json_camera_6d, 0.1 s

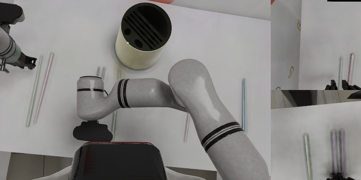R -125 54 884, -9 14 99, -98 -16 -7, 5. L -338 -76 828, -10 15 98, 99 10 8, 19. Camera 905, 9 -14 -99
{"right": {"position": [-0.125, 0.054, 0.884], "rotation": [-0.149, 0.977, -0.150, -0.984, -0.161, -0.070], "gripper": 0.005}, "left": {"position": [-0.338, -0.076, 0.828], "rotation": [0.084, -0.984, 0.160, 0.992, 0.098, 0.082], "gripper": 0.019}}

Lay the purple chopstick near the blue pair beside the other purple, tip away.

{"right": {"position": [-0.126, 0.055, 0.887], "rotation": [-0.151, 0.977, -0.151, -0.984, -0.163, -0.071], "gripper": 0.000}, "left": {"position": [-0.338, -0.076, 0.828], "rotation": [0.085, -0.984, 0.160, 0.992, 0.099, 0.081], "gripper": 0.019}}
